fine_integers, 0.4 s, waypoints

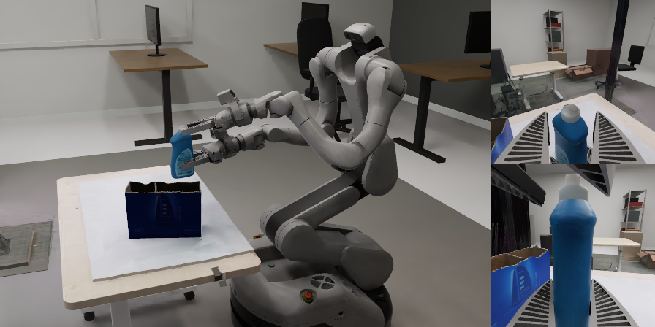R 519 -107 166, 98 17 -14, 17 -99 0, 56. L 485 -101 297, 83 -47 -31, -49 -87 0, 74. Base. Camera 941 1645 817, -34 -88 -34, -93 36 0
51934,-10729,16620,-22838,-1966,-19782,5641,48457,-10122,29706,22506,-5933,16288,7392,0,0,0

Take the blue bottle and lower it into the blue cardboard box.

51938,-10739,16625,-22832,-1958,-19780,1610,50905,-11276,29210,22464,-5979,16347,3404,-15,-28,0
